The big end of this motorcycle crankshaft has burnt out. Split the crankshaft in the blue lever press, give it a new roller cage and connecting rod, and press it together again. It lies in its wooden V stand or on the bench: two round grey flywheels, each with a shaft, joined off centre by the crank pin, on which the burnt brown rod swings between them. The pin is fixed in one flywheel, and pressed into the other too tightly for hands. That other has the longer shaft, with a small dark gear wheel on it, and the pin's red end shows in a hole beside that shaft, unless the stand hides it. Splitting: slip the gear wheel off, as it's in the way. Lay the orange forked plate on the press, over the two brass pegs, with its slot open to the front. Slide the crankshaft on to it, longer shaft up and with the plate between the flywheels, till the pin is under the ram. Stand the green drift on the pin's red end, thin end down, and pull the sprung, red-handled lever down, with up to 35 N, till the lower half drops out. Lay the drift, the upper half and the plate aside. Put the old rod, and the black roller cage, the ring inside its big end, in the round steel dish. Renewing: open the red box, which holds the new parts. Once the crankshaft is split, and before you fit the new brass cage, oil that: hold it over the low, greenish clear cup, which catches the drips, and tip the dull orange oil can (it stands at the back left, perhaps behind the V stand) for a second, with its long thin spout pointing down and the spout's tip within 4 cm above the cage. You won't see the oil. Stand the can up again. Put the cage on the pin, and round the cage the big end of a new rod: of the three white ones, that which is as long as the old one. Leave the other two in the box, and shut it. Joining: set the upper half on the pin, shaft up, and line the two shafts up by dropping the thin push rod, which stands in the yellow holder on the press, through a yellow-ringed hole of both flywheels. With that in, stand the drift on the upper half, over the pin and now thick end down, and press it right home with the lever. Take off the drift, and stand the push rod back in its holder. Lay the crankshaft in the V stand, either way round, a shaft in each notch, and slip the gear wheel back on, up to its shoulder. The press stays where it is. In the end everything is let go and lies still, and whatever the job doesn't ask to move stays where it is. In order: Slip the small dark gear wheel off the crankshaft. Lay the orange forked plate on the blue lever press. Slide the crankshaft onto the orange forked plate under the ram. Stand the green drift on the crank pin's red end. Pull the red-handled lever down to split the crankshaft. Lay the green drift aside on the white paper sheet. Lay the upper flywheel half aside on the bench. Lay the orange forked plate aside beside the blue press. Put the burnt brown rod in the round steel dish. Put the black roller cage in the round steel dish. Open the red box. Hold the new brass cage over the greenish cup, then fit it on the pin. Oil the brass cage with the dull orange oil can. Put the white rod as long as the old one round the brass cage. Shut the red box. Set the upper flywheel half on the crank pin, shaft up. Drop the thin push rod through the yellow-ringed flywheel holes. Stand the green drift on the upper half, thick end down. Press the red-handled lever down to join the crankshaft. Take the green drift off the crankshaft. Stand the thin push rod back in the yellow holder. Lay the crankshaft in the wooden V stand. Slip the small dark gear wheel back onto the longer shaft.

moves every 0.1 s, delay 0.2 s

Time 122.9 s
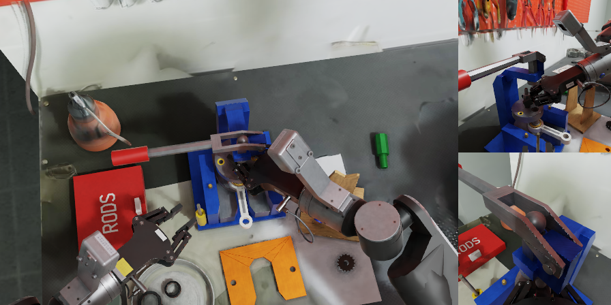C568 R508699326427538556561500579016e606697229 L490699300569524568570501428024e393640211

hold
hold
R500502500
R500504500
R500507500
R500509499
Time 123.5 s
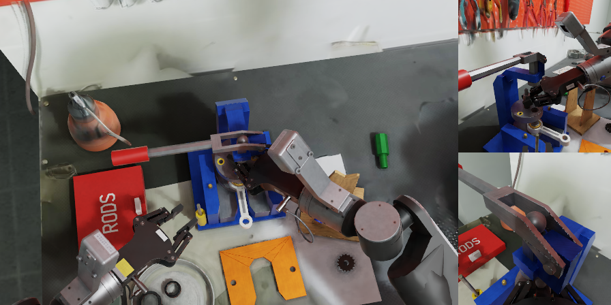C568 R508699326426537557561499579016e606697229 L490698300569524568570500429024e393641210

R500510499
R500511499
R500509499
R500507499
R500507499
